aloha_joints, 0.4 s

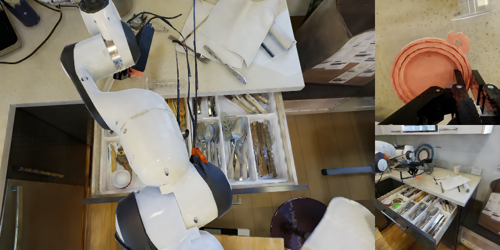R joints 19 43 10 -65 -7 110 -55, 691 327 65, 2 1 -100, -99 12 -2, 15. Camera 275 83 858, 28 2 -96, 7 -100 0
[0.327, 0.758, 0.183, -1.126, -0.131, 1.923, -0.962, 0.17]

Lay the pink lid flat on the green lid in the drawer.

[0.330, 0.736, 0.183, -1.134, -0.126, 1.888, -0.950, 0.00]
